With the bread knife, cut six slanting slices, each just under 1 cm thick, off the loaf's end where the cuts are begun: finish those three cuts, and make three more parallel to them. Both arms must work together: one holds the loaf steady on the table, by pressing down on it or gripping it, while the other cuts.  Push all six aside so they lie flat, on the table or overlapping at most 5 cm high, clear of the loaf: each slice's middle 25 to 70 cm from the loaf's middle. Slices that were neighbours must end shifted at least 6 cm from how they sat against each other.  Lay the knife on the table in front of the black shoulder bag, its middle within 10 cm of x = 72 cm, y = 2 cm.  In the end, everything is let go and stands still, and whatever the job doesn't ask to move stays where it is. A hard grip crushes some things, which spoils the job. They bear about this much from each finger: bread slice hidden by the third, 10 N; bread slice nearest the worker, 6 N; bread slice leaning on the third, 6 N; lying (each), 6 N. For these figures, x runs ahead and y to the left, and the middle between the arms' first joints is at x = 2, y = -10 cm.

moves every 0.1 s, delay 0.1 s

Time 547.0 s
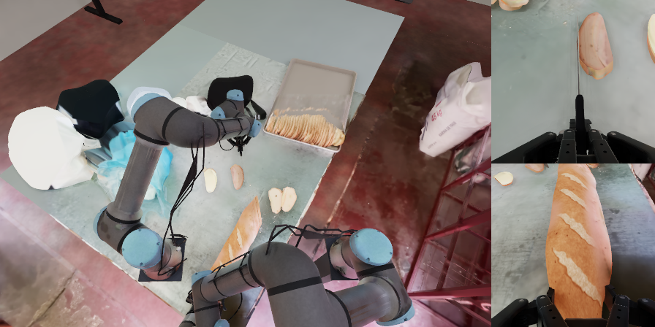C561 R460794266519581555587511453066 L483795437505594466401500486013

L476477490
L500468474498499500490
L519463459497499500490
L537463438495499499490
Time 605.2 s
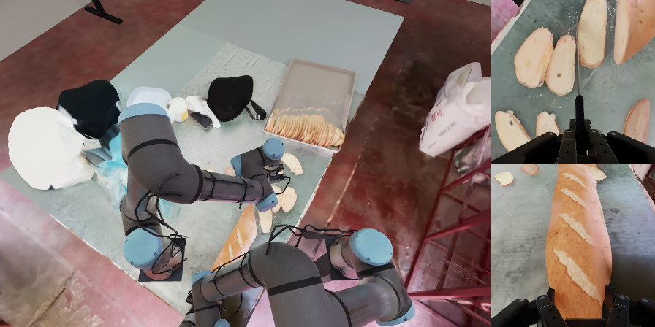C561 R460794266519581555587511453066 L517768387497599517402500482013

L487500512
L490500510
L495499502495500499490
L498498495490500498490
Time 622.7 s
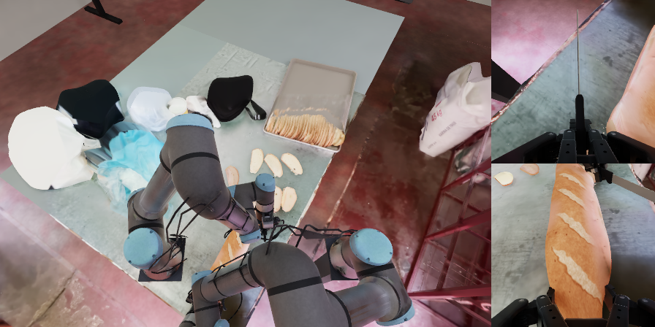C561 R460794266519581555587511453066 L513795326500593462401496490013

L490501558
L488501562
L487501564
L486501565
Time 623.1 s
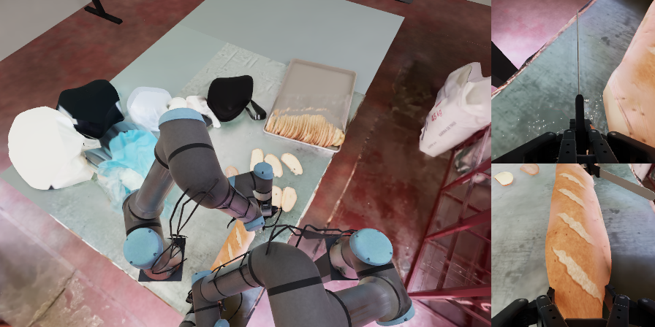C561 R460794266519581555587511453066 L512795340501593463401497490013

L485501565
R500500500500500500521 L486501555
R500500500500500500521 L488501546
R500500500500500500521 L491495532
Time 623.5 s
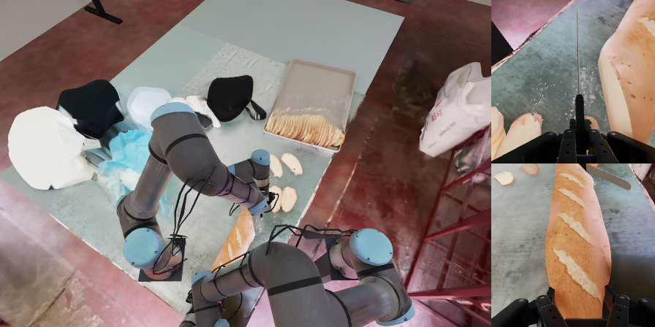C561 R460794266519581555587511453066 L510795355501593463401497489013

R500500499500500500521 L493489522500499500490
R499493495500500500515 L493474526500497499490
R497487491 L492461534500494498490
R498475482 L484456554502488496490
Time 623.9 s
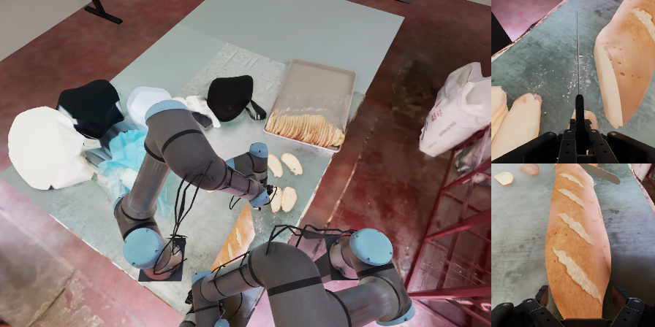C561 R460794266520581555587511453087 L508793362501593463401497489013

R498465476 L476455571504482495490
R509458470 L463466586508472493490
R520455467 L452477596512465492490
R532453465 L443487602515458491490
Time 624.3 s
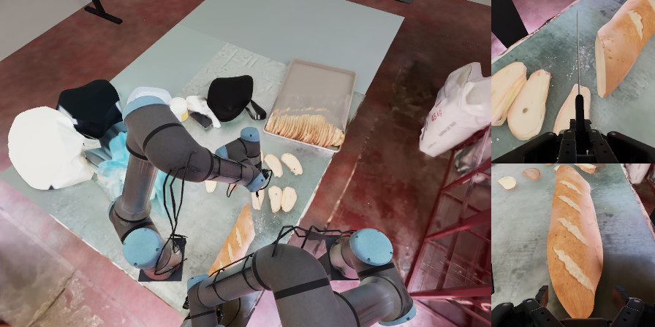C561 R461787261520581555587511453087 L503783377510593466403501475013

R540453464 L437494605517454491490
R539460469 L433498606518452491490
R535467474 L430500606518451491490
R525478483 L429502606518450490490
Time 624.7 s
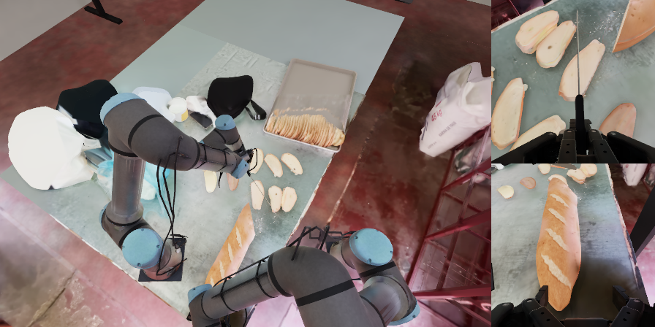C561 R468776253519581555587511453087 L491781402526595485419513443013

R516486489 L428502606518450490490
R509492494 L428502606518450490490
R504496497 L427501606518450490490
R502498498 L428500606518451490490
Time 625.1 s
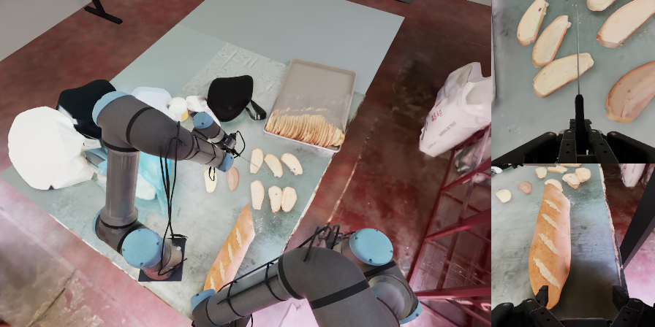C561 R473772249519581555587511453087 L475782428535593512450529418013

L428500604518451491490
L438500589515458492490
L448500574513465493490
L464500550509476495490
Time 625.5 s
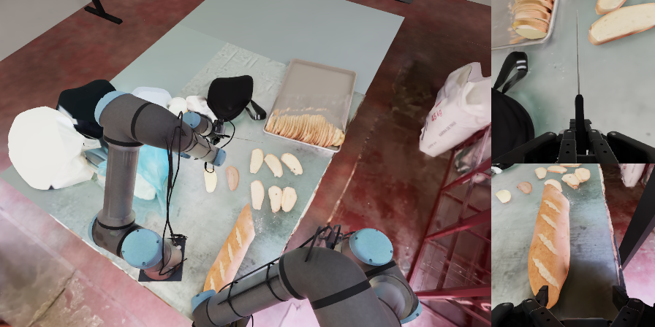C561 R473772249519581555587511453087 L460782453532587538487544411013

L477500531506485497490
L486500517503492498490
L492500509502496499490
L495500505
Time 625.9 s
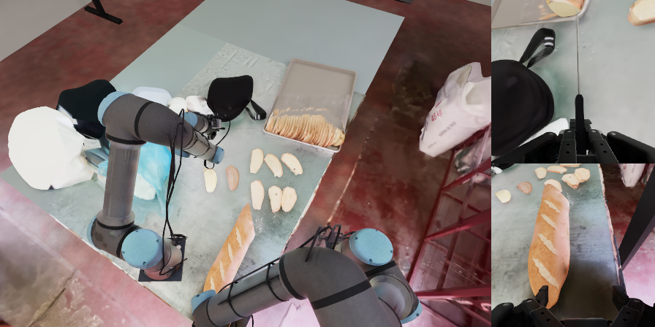C561 R473772249519581555587511453087 L454782463528583548503549413013

L497500503
L498500502
hold
hold
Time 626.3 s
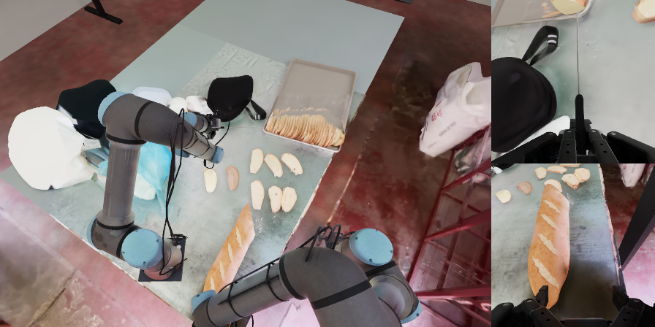C561 R473772249519581555587511453087 L453782464528583549504550413013

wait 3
L501505499
L501509499
L501520499
L501528499
L501531499
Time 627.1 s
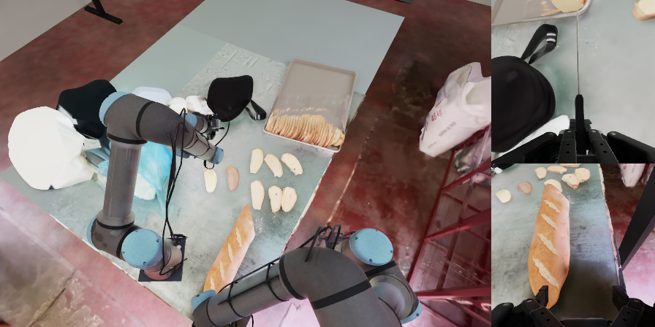C561 R473772249519581555587511453087 L453784464528583549504550413013

L501531499
L501524499
L501518500
L501511500
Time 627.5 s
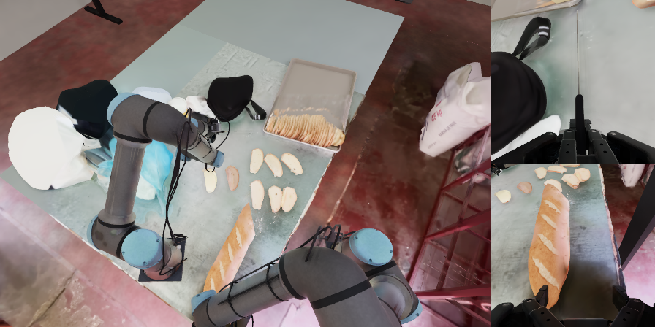C561 R473772249519581555587511453087 L453791463528583549504550413013

L502506500
L502503500
hold
hold
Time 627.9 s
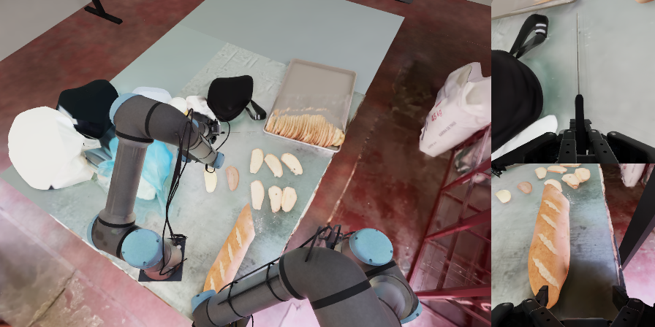C561 R473772249519581555587511453087 L453793463528583549504550413013

hold
L501500500500500500514
L501500500500500500507
L500500497500500500507
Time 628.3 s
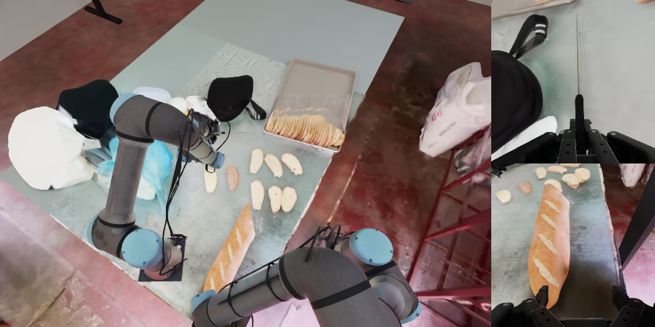C561 R473772249519581555587511453087 L453793463528583549504550413013

L500500495500500500507
L501500489
L501500484
L501497480
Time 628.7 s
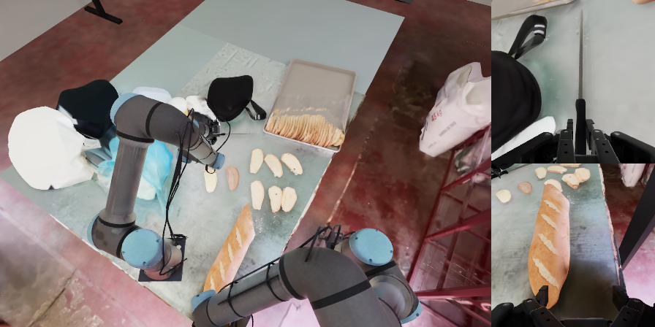C561 R473772249519581555587511453087 L454793462528583549504550413020

L501493478
L497482475
L494472474
L489455471500500500530
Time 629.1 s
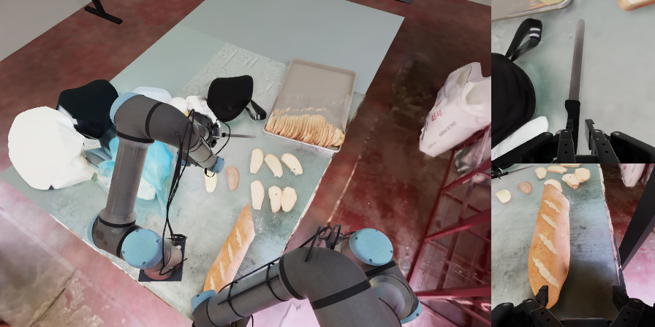C561 R473772249519581555587511453087 L454792457528583549504550413020

L486442468500500500530
L483429465500500500530
L481420462500500500530
L480417462500500500515
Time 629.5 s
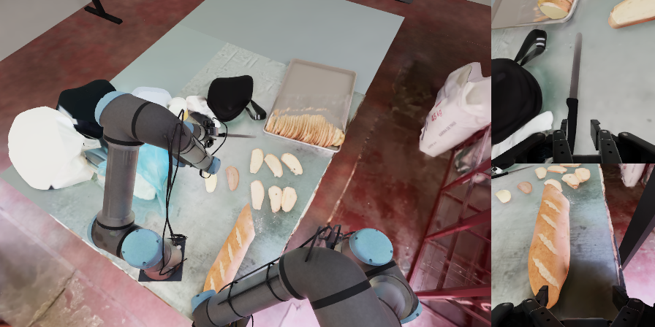C561 R473772249519581555587511453087 L451779450528583549504550413043

L479416462
L482429467
L484442473
L489462481
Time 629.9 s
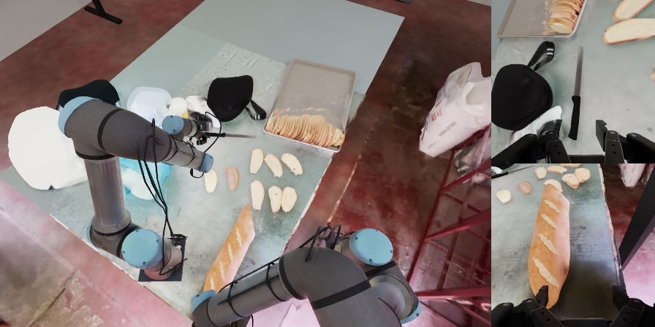C561 R473772249519581555587511453087 L446760442528582549504550414050

L492477488
L495488493
L497494496
L498497498
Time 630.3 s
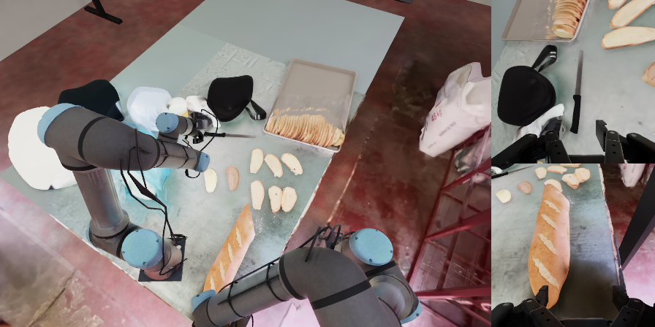C561 R473772249519581555587511453087 L444752439528582549504550414050

L498499498
L498500499
hold
hold
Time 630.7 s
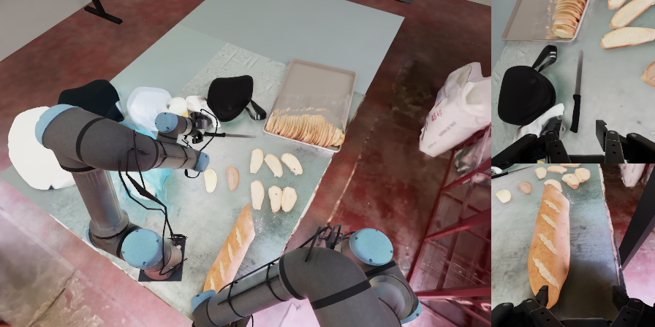C561 R473772249519581555587511453087 L444752438528583549504550413050

hold
hold
hold
hold
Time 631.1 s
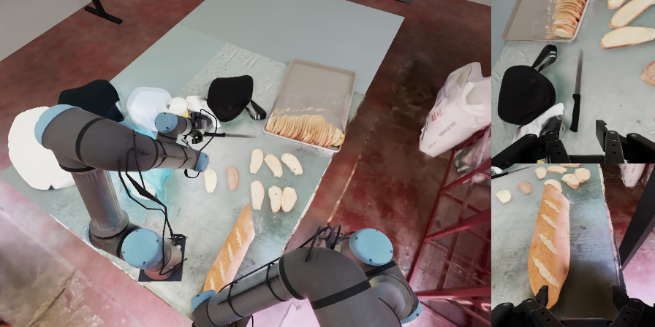C561 R473772249519581555587511453087 L444752438528583549504550413050

hold
hold
hold
hold
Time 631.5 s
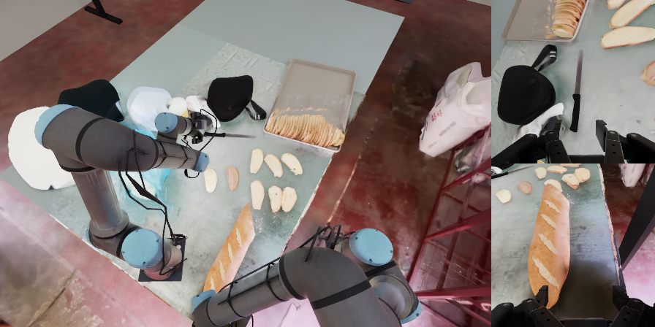C561 R473772249519581555587511453087 L444752438528583549504550413050

hold
hold
hold
hold
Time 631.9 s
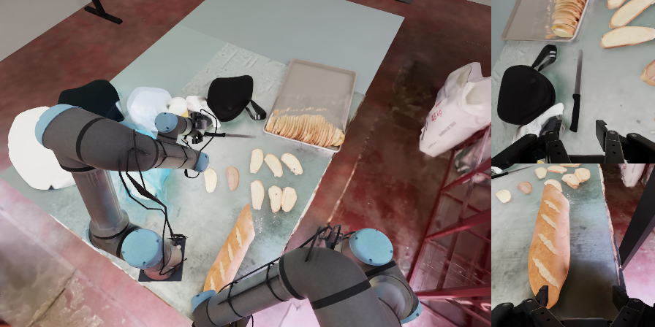C561 R473772249519581555587511453087 L444752438528583549504550413050

done
